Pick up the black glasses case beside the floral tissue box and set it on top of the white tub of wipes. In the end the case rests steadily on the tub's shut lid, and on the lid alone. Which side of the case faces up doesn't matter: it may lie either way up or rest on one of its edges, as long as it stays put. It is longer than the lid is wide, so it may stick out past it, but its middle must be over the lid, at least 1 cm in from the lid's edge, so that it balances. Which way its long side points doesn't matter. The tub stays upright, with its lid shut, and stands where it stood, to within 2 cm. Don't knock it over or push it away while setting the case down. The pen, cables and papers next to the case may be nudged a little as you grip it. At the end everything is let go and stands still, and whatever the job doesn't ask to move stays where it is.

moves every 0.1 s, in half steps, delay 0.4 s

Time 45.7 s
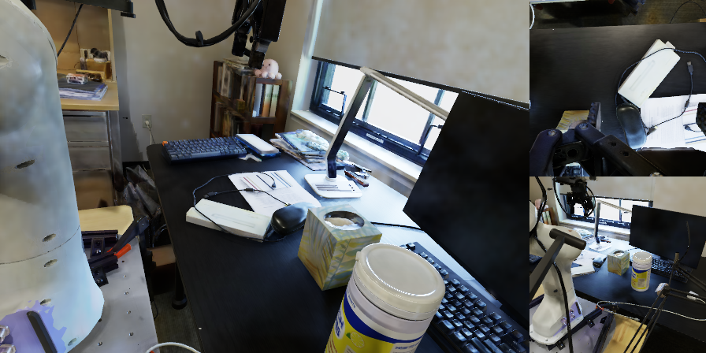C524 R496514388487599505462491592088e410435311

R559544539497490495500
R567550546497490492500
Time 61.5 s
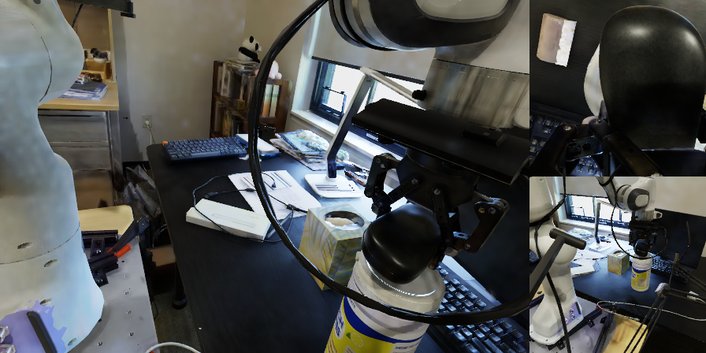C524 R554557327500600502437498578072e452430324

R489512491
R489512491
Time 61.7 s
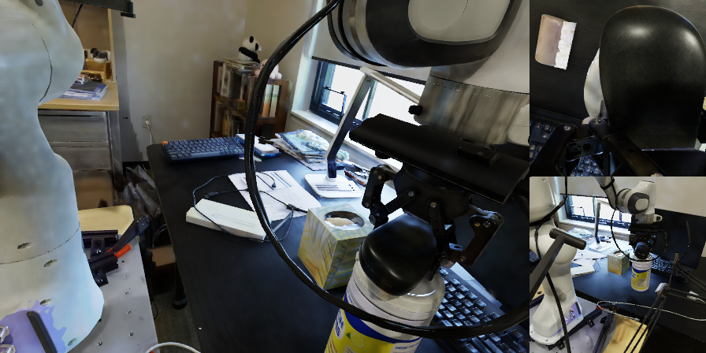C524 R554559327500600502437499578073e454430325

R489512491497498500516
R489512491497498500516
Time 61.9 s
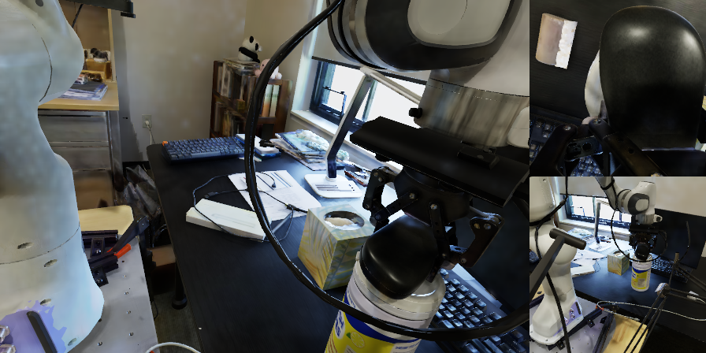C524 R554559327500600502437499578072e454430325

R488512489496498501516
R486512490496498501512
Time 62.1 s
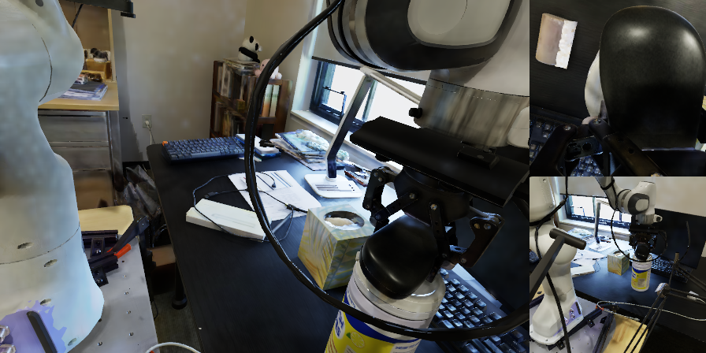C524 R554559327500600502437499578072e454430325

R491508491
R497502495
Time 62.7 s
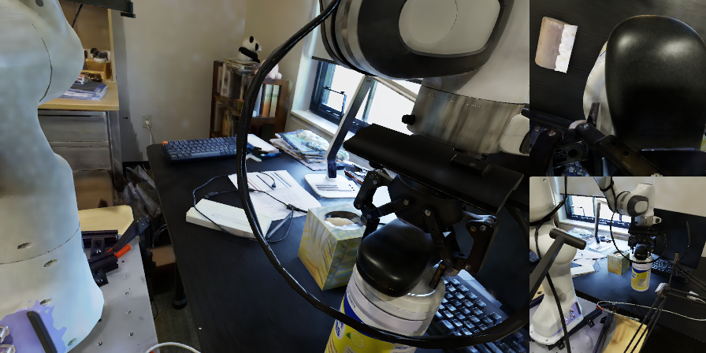C524 R553562326500600500436500577088e454430325

R501496502
R501480502
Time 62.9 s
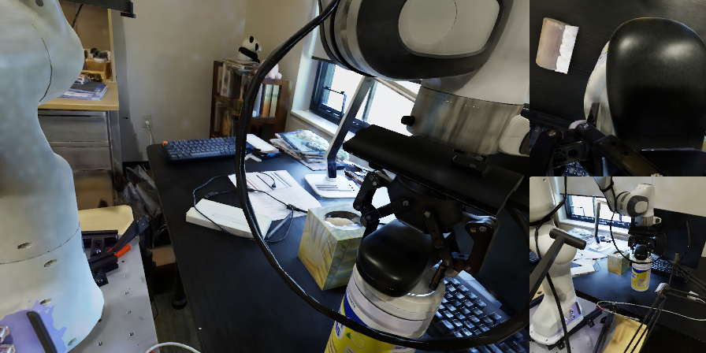C524 R553562326500600500435500576088e454430325

R501464502
R501428502
R497396502
R492372503
R490362502
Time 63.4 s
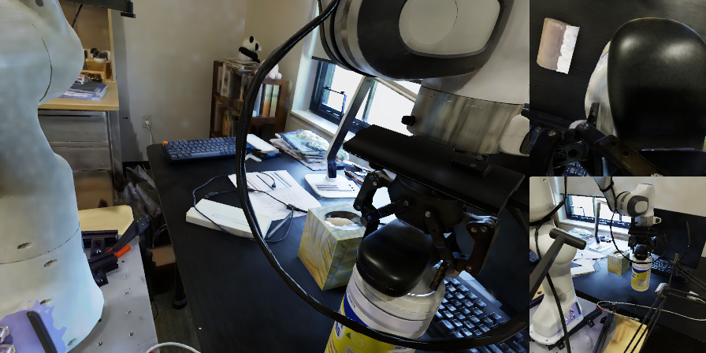C524 R553561326501600500436501576088e454430325

R487398502
R488438504
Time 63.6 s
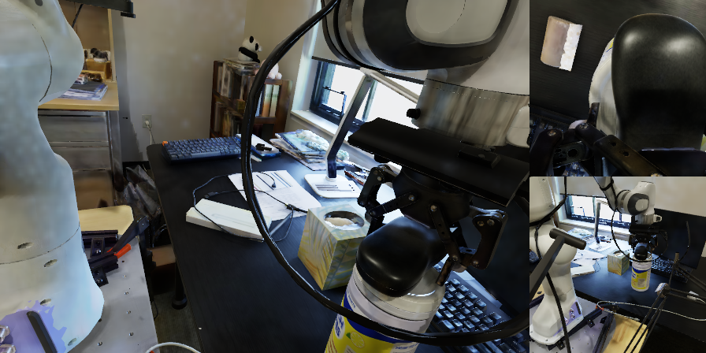C524 R554554326500600499436501577088e450429324

R488474504
R490494502
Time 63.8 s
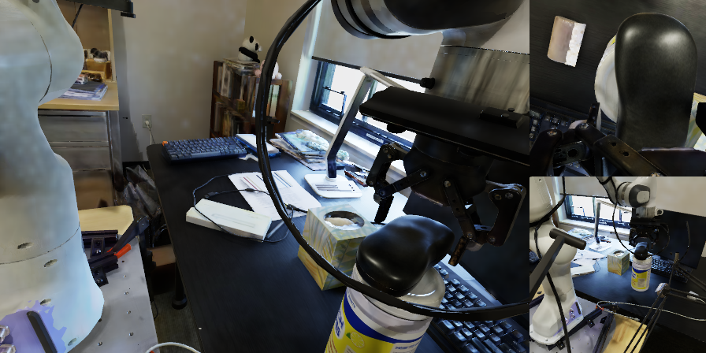C524 R554547326501600499436501577088e446429323

R491500504
R491500504
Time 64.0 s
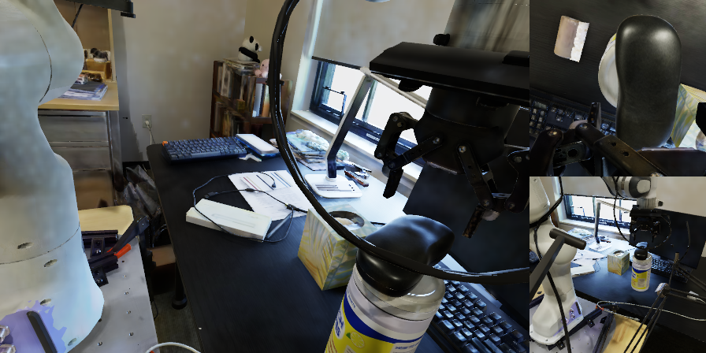C524 R554540326502600500436501577088e442429323

R493500505
R497498502
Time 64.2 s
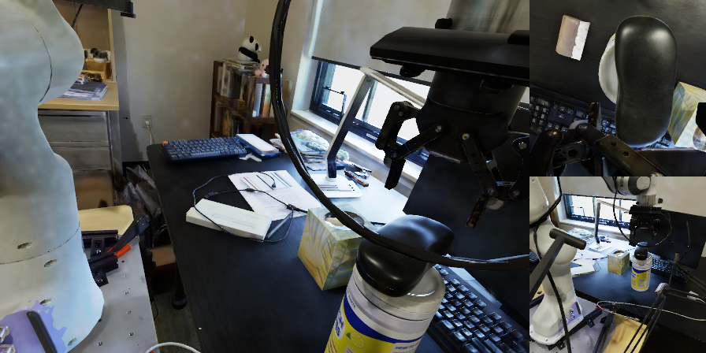C524 R554539326502600500436501577088e441429323

R500498503
R501496504
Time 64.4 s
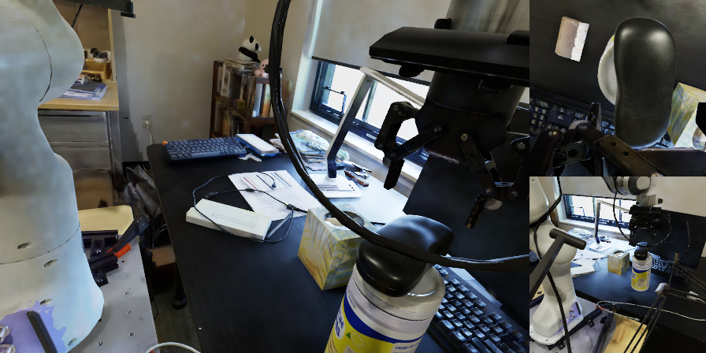C524 R553539326501600500436501577088e441429323

R502496503
R502496503
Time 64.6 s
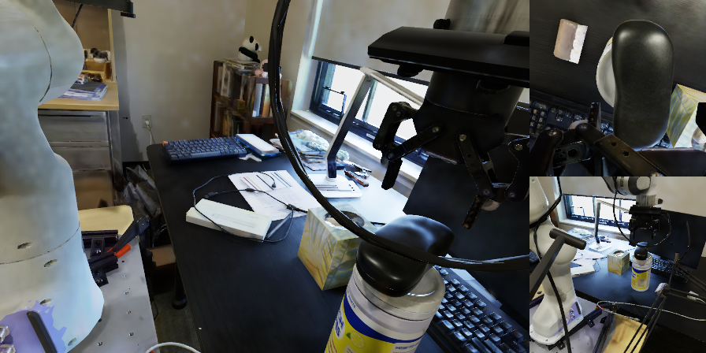C524 R553539326500600500436500577088e441429323

hold
hold
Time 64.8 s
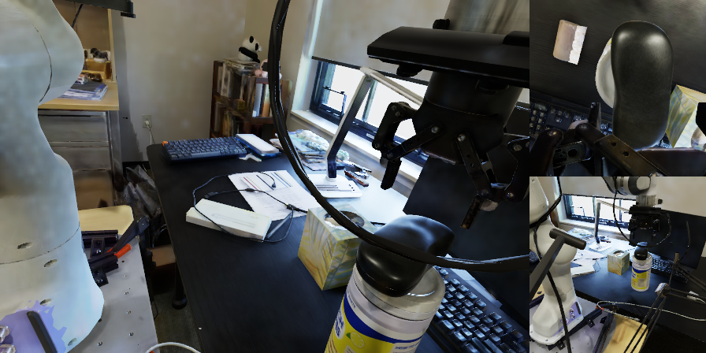C524 R552539326500600500436500577088e441429323

hold
hold
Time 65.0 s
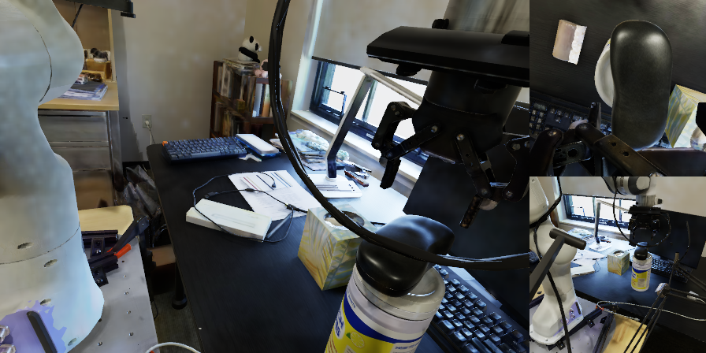C524 R553539326500600500436500577088e441429323

hold
hold
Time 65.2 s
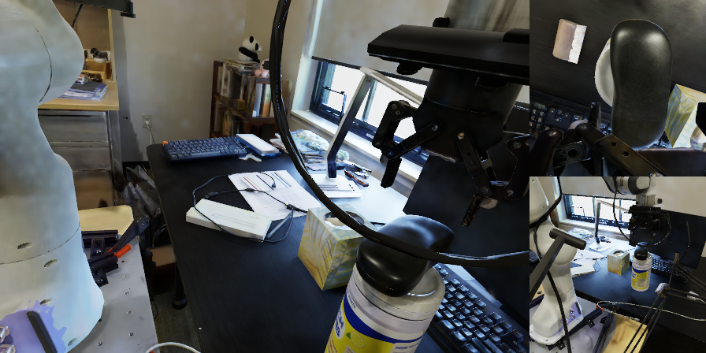C524 R553539326500600500436500577088e441429323

hold
hold
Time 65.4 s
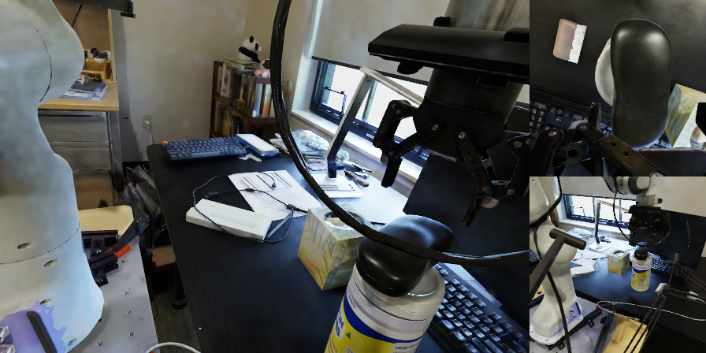C524 R553539326500600500436500577088e441429323

hold
hold
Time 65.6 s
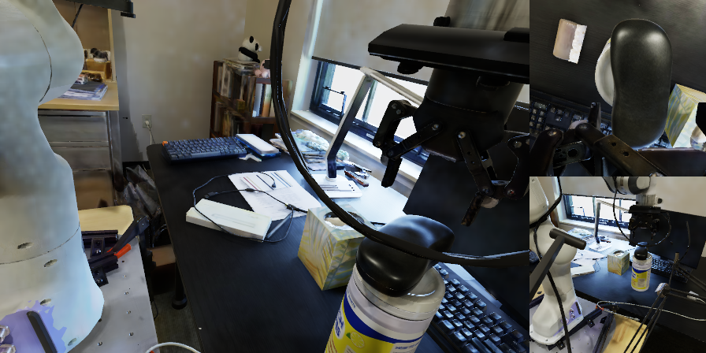C524 R553539326500600500436500577088e441429323

hold
hold
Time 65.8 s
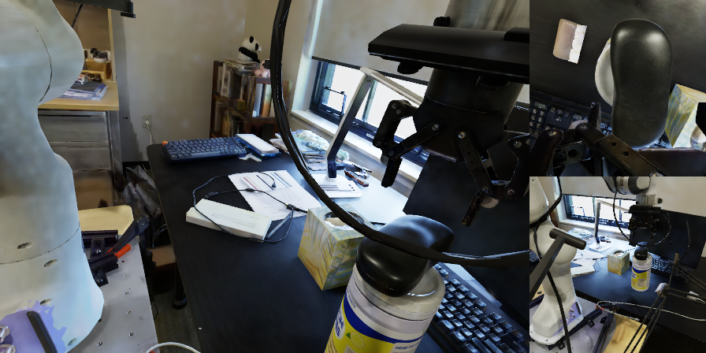C524 R553539326500600500436500577088e441429323

hold
hold
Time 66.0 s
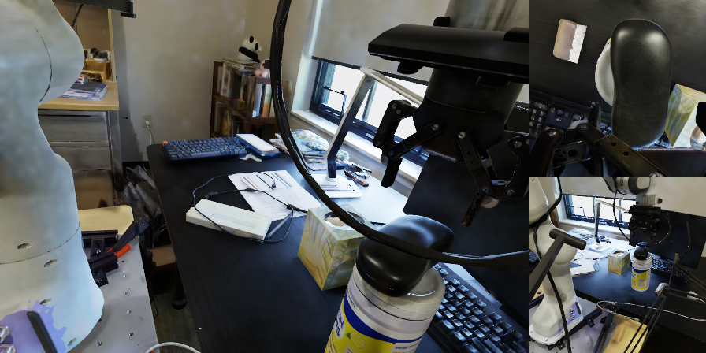C524 R553539326500600500436500577088e441429323

hold
hold
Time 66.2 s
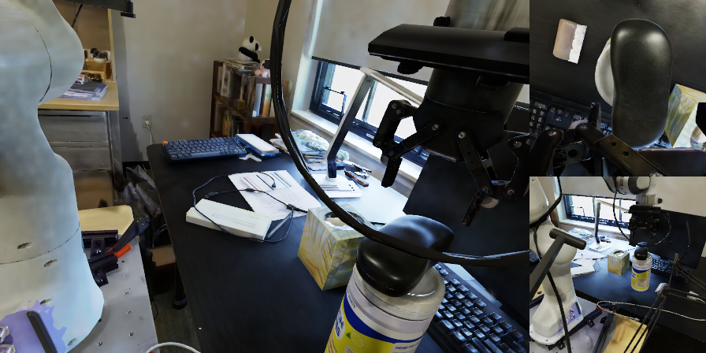C524 R553539326500600500436500577088e441429323

done
